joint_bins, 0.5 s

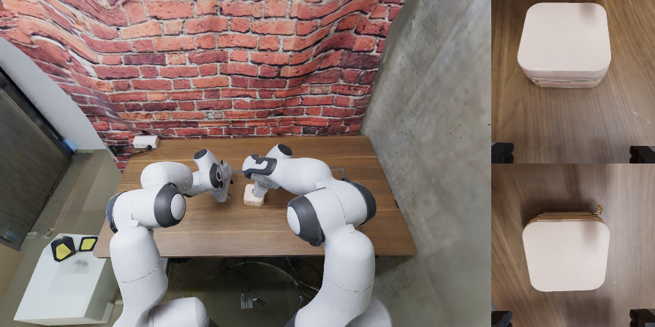R joints 7 27 10 -115 35 146 131, 592 -38 136, 4 42 -91, -99 16 3, 77. L joints 14 38 -26 -110 -12 145 147, 604 90 75, -6 -38 -92, -99 16 -1, 77. Camera -73 -9 1140, 62 1 -79, -2 -100 -3

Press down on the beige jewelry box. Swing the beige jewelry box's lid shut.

done
